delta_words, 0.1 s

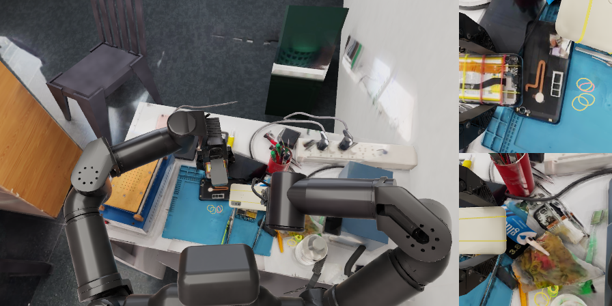R 125 1008 322, -1 96 29, -11 29 -95, 75. L -55 1068 465, -2 100 7, -99 0 -15, 80. Camera 1093, -1 90 43, 100 1 0

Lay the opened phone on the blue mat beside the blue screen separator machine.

R right 0 close 20 L right 7 up 22 near 4 tipaway 0 close 21
